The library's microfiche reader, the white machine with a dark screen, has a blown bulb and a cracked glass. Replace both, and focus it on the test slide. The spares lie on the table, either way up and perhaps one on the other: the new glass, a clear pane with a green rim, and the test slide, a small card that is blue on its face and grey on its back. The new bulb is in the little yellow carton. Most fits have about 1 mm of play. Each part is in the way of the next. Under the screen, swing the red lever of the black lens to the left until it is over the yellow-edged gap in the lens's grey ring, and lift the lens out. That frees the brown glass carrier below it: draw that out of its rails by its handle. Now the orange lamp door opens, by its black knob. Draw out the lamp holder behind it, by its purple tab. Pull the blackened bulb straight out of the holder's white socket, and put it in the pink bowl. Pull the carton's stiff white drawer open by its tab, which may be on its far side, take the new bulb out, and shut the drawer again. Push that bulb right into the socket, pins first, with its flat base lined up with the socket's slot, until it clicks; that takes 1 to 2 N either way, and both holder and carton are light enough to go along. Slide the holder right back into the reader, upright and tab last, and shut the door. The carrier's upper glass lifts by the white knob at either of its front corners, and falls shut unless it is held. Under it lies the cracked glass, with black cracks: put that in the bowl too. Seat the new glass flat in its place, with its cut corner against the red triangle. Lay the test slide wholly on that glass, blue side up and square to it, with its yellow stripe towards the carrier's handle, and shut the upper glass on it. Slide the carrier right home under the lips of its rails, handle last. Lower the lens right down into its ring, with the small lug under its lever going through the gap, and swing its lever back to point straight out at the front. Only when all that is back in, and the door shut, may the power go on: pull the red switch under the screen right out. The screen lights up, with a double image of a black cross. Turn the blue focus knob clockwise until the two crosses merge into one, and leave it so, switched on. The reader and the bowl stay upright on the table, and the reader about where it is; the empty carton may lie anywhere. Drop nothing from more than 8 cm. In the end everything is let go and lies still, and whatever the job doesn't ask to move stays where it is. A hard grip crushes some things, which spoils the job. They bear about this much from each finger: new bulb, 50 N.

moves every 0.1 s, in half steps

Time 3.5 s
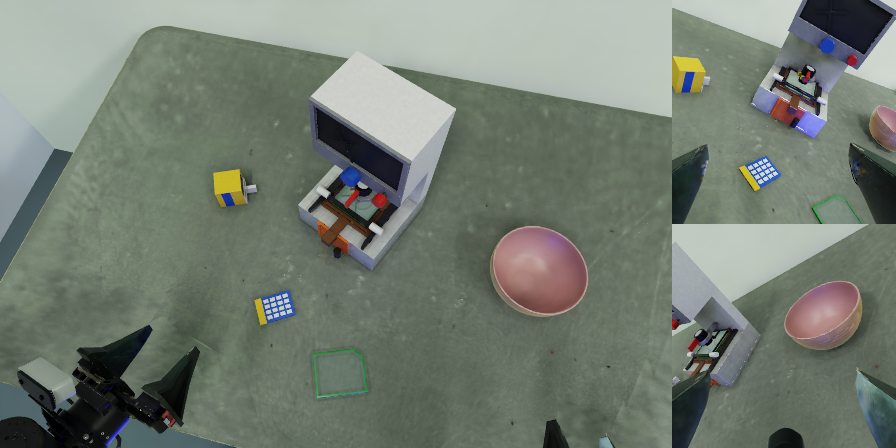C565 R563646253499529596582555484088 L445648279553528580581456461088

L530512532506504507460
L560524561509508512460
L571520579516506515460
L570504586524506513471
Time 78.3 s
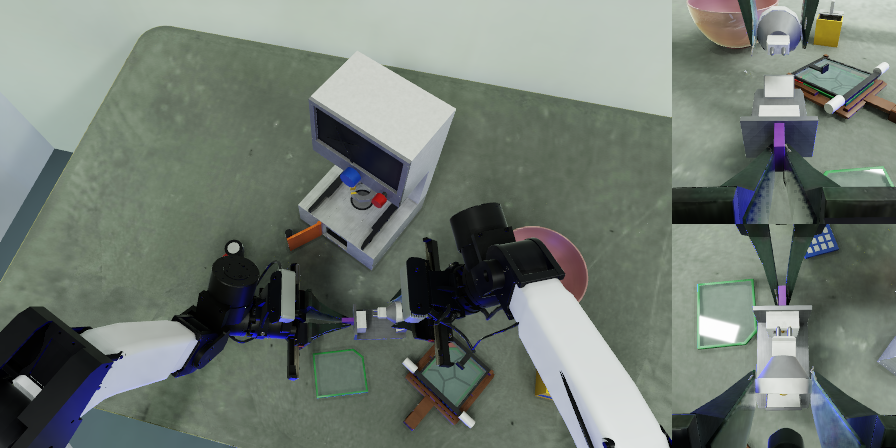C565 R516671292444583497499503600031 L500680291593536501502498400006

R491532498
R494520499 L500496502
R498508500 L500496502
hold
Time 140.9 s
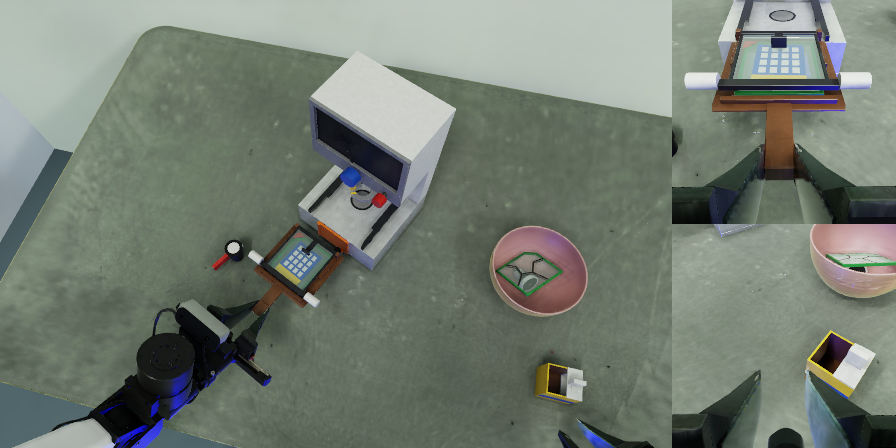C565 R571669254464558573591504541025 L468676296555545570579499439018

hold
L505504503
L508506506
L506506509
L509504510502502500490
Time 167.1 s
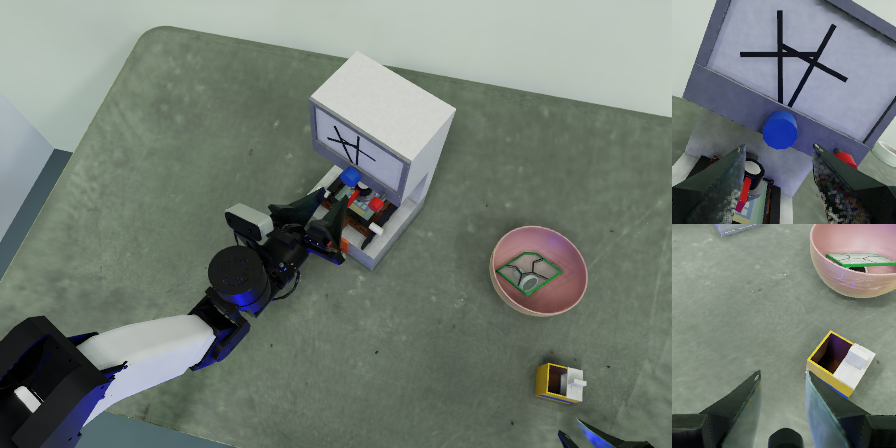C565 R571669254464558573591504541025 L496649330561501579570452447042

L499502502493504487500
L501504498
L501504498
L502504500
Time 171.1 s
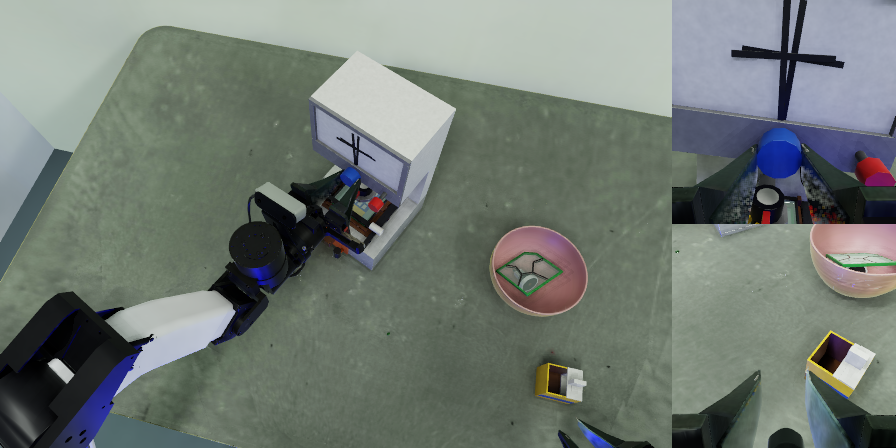C565 R571669254464558573591504541025 L502650337563501578577486438026

L500500500514500517490
L500500500506500507490
hold
hold
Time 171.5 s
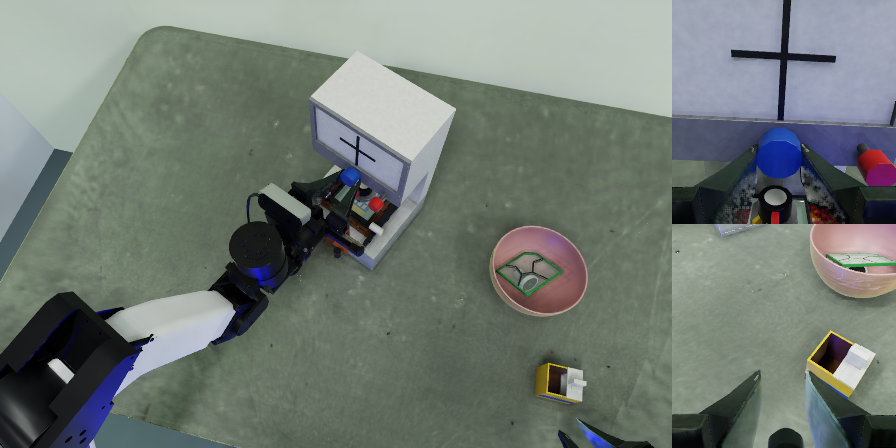C565 R571669254464558573591504541025 L502650337563501578578493437026

hold
L500500500500500500517
L500500498500500500517
L500500498500500500514
hold
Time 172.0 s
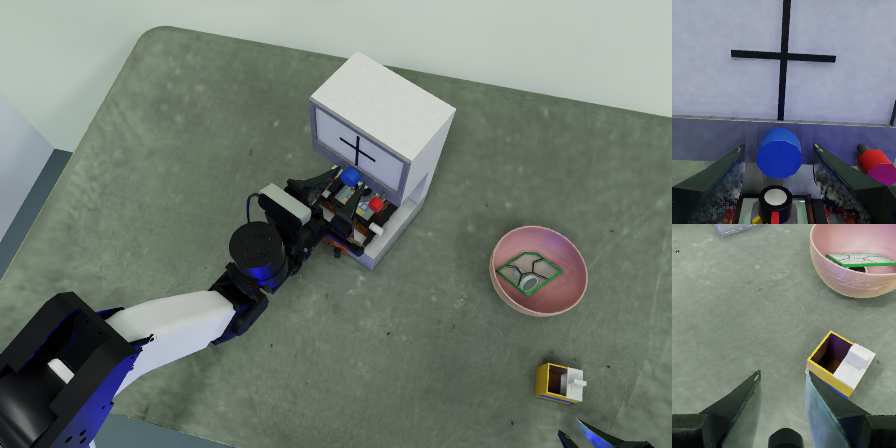C565 R571669254464558573591504541025 L502650337563501578578493437042

L482500476
L463500451
L455490441
L453486442
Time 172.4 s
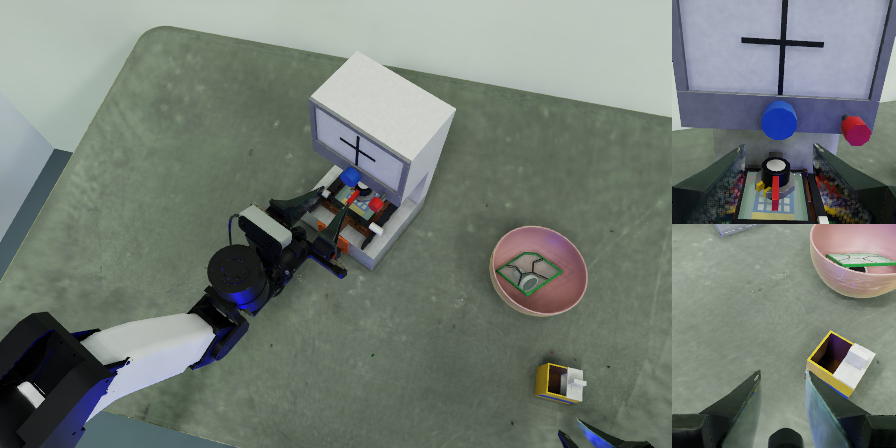C565 R571669254464558573591504541025 L495651328563503578578493438042

L453490442
L453492442
L471490466
L489490490
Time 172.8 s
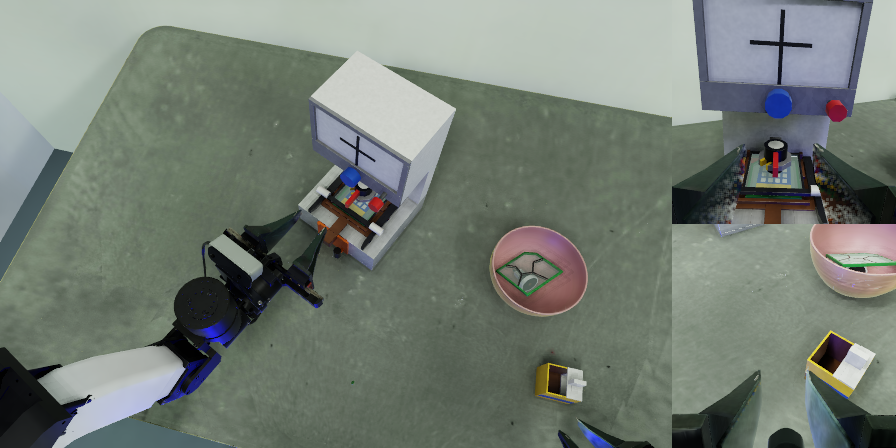C565 R571669254464558573591504541025 L488650320563502578578493437042

L498494499
L498496499
L498496499
L498496499
L498496500
hold
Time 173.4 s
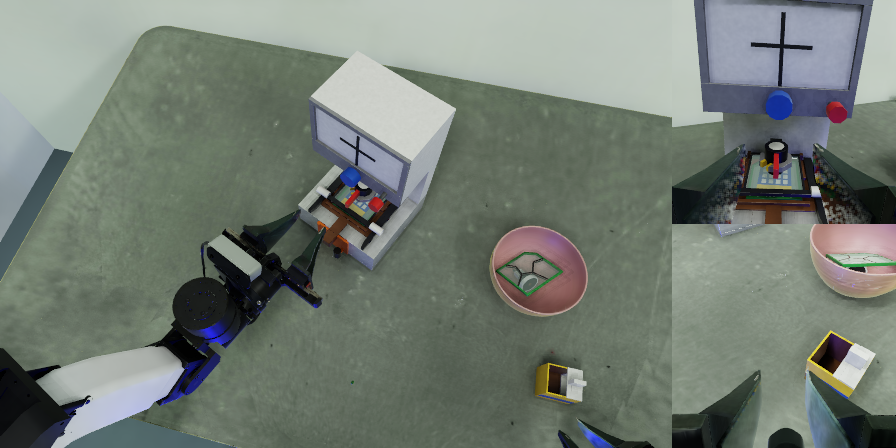C565 R571669254464558573591504541025 L488649320563501578578493437042

hold
hold
hold
hold
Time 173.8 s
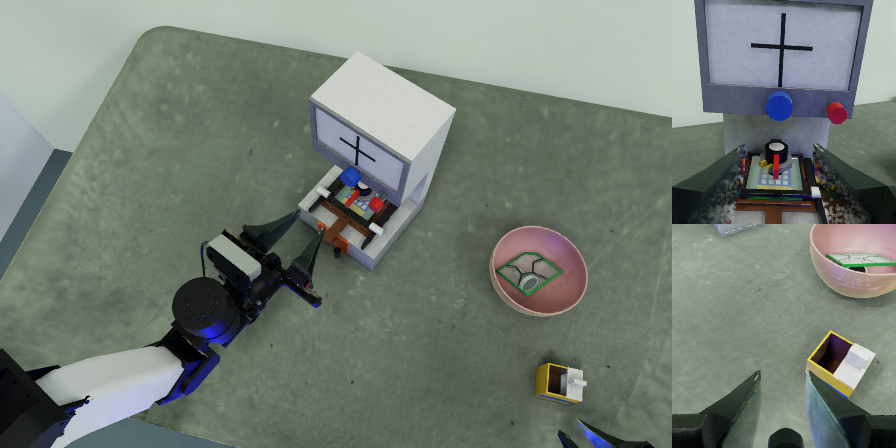C565 R571669254464558573591504541025 L488649320563501578578493437042

hold
hold
hold
hold
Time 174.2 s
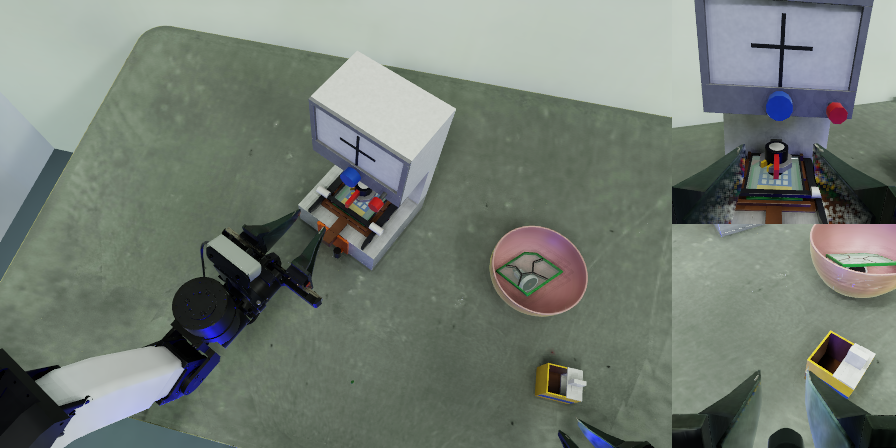C565 R571669254464558573591504541025 L488649320563501578578493437042

hold
hold
hold
hold
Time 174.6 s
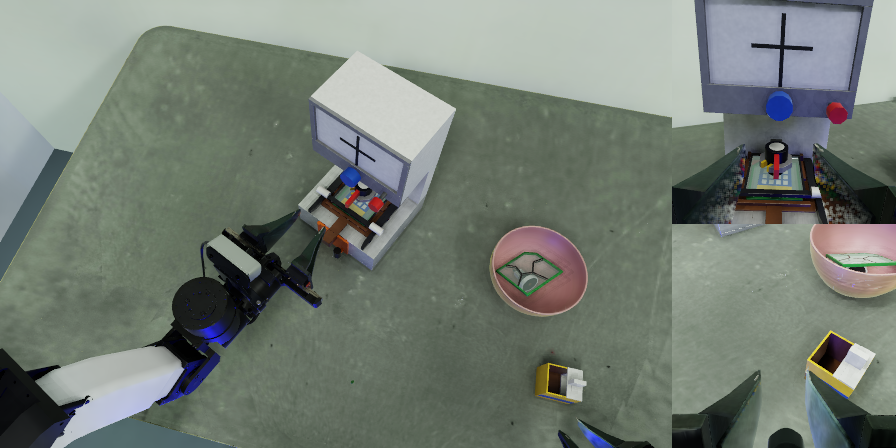C565 R571669254464558573591504541025 L488649320563501578578493437042

done
